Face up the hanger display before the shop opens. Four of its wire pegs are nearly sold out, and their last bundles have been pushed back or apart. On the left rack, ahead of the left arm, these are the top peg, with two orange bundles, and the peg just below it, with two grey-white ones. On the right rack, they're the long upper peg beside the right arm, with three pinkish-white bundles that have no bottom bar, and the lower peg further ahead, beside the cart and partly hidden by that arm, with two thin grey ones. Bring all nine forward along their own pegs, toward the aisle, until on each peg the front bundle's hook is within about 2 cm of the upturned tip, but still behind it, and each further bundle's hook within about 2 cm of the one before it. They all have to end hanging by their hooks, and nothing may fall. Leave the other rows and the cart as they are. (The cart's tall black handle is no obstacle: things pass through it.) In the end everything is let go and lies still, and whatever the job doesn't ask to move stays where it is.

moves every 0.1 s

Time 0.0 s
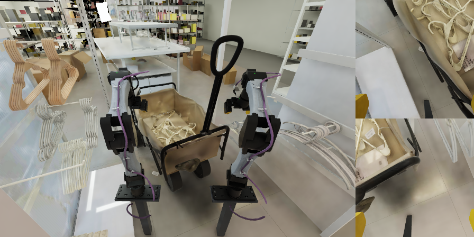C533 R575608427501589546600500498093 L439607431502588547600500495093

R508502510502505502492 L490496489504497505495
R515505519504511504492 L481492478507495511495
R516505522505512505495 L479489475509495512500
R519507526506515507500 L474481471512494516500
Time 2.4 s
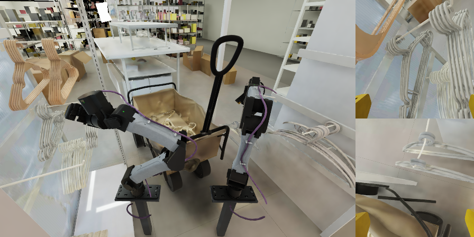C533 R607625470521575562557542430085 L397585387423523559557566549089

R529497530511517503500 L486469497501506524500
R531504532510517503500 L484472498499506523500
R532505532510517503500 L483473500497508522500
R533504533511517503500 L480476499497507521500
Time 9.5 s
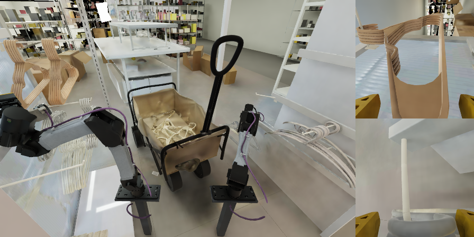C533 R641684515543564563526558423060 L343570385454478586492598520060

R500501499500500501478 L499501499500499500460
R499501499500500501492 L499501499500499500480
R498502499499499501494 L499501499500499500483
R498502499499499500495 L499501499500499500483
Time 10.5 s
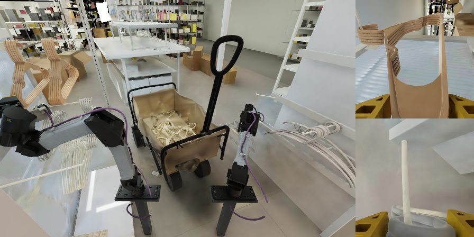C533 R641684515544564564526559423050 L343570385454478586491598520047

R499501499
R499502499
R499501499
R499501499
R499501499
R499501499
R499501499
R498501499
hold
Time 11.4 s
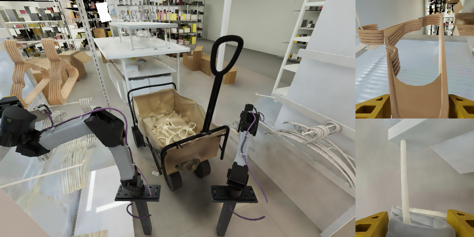C533 R641684515544564563525559423050 L343570385454478586491598520047

R498497499 L501494501503500501490
R497493498 L503488502505500502490
R492492495 L514489506505500501490
R487491492 L526488509504500502490
R483491490 L539488513503500502490
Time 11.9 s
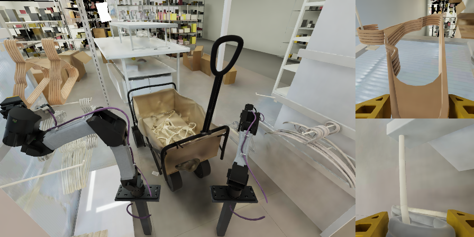C533 R639684513542566563526558423050 L345570387453476585492597523046

R480490491 L548487514502501503490
R481490493502502498500 L550487516500502504490
R480490495503502498500 L550487517500502505490
R479490497503502498500 L549487517499502505490
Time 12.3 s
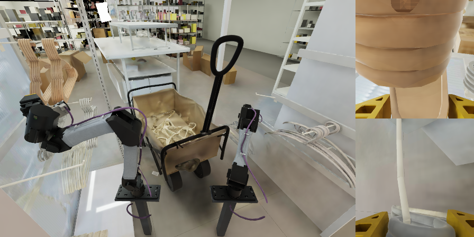C533 R634683510541566563526557422050 L359570391453476585494597524046

R479491498503502498500 L548487516500501505490
R479491498502502498500 L543487514500501505490
R480491500502502498500 L538487511500500505490
R481491501502501498500 L531487509500500505490
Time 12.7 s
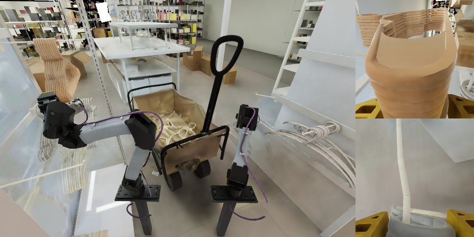C533 R630683508542566562525557422050 L371569395454476585495597524046

R482491501503501498500 L527488508500500506490
R483492501503500499500 L525489508500501506490
R484492502503500499500 L522490507500501506490
R486492503503500499500 L520490506499501505490
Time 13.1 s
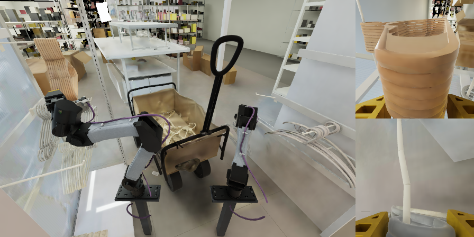C533 R628683508543566561525557422050 L376569397453475585494597525046

R485493503 L518493505499501505490
R484493503 L517496505498502505490
R484494503 L516499505497503505490
R483495504 L515502505497503504490
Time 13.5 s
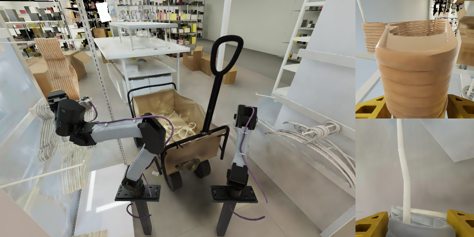C533 R627683508544566561525557422050 L377568397452475584493597525046

R484495504 L514501505497504504490
R485495504 L513501505497504503490
R485495504 L512501506497505502490
R485495504 L512500506497505502490
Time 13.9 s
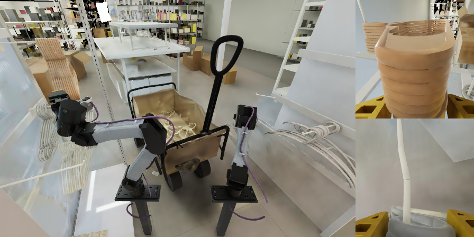C533 R627683508545565561524557422050 L378569397451474583491596525046

R485495504 L511500506497505502490
R485495504 L511500506497505502490
R486495504 L511500506497505502490
R490495505 L509500505498505502490
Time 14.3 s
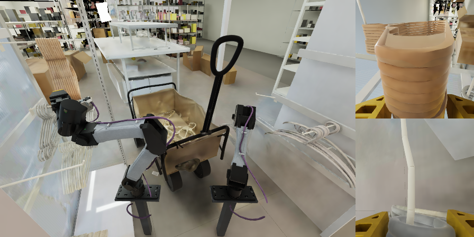C533 R623682508544565562525557422050 L379569397451475584491597524046

R497496503 L508500504498504502490
R500496502 L506500503498503502490
R500496503 L505500503499503502490
R500496502 L503500502
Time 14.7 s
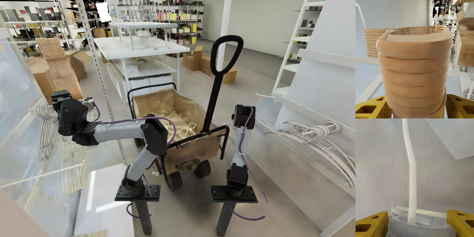C533 R623682508544565562525557422050 L381568398454475585490597523045

R500496502 L502501501
R500496502
R500496502
R500496502 L498501500
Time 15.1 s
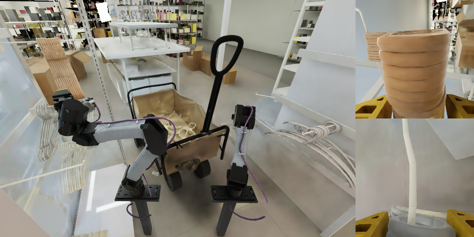C533 R623682508544565562525557422050 L381569398455475586489597523045

R500496502 L497500499
R500496502 L497500499
R500496502 L497500499
R500496502 L497500499
R500496502 L497500499
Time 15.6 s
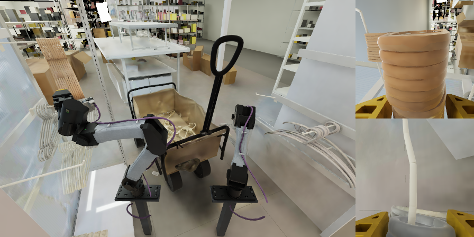C533 R623682508544565562525557422050 L381568398456475586489597523045

R500496502 L497500499
R500497502 L498500499
R500497502 L498500499
R500497501 L498500499
R500497501501500500530 L498500499500499499540
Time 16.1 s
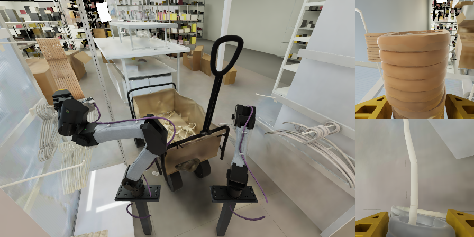C533 R623682508544565562525558422050 L381569398456475586489597523045

R501497501501500500530 L498500499500499499540
R503497500500502498518 L498499499501498499530
R511496497500504497500 L497499498
R515496495500505497500 L497499498
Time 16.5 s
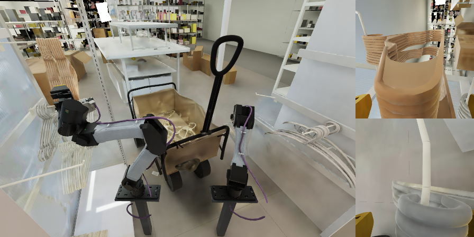C533 R619683510539565565527559424079 L382569399457476587490597522087

R514496495500505497500 L497498498
R511496497500504497500 L498498498
R510497497500504497500 L498498498
R507483493500503498500 L499497498
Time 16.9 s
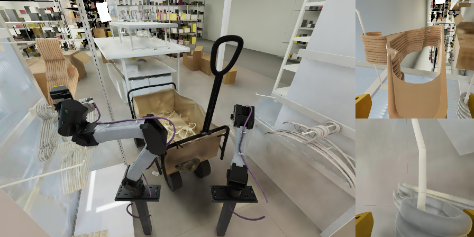C533 R620682509542565564527558423079 L381569399456476587491597523087

R504469489 L500497499
R502471491 L500498499
R500467488 L501498500
R499472484 L502498500
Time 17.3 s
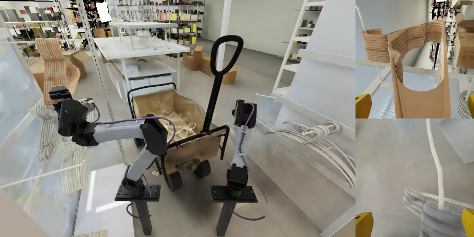C533 R621670508544561566527561426079 L381569398455475586491597523087

R497488483495499502500 L502498500
R500487479494499502500 L502499501
R502485475493499501500
R502486474492499501500
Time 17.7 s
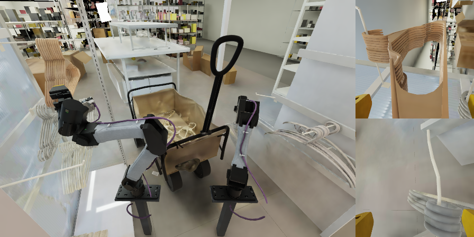C533 R623659503545561565526561425079 L381569398455475586491597523087

R504481472492499500500
R505480470492498499500
R506482466491498499500
R504493474491498499500
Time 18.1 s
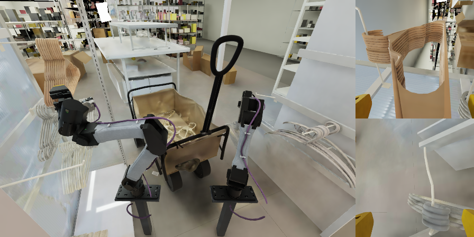C533 R625649496547561564525560424079 L381569398455475586490597523087

R504493474491497499500
R504493472490497499500
R505490467489497499500
R504491474491497499500
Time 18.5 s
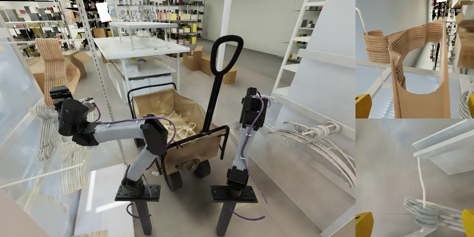C533 R629640488550561561526557422079 L381569398455475586490597523087

R504489474491497499500
R503490473491497499500
R505488469490497499500
R504492475491497500500
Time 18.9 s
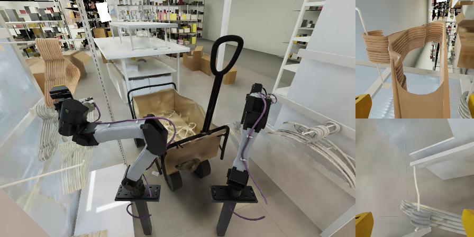C533 R632633481552561559527554420079 L381569398455475586490597523087

R504490474491497500500
R504489474491497500500
R505483472491496499500
R504483479493496499500
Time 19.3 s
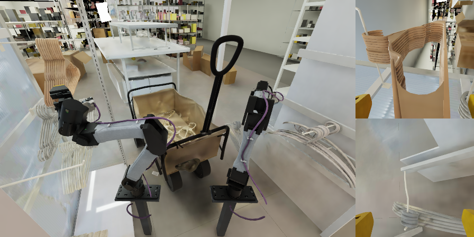C533 R636626471555564554526549417079 L381569398455475586490597523087

R504478479494496499500
R505476478494496499500
R506475473493496499500
R504481479494496500500
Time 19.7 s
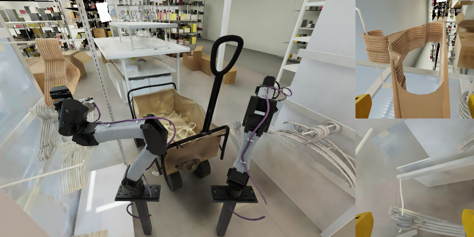C533 R640617463558563552526546415079 L381569398455475586490597523087

R504481479494495500500
R504482478493495500500
R507480474492495499500
R504485480493495500500
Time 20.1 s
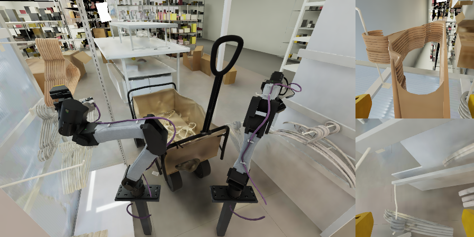C533 R644610455560563549526542413079 L381569398455475586490597523087

R505484479493495500500
R506485477492494500500
R510483472492495499500
R506489479493495500500
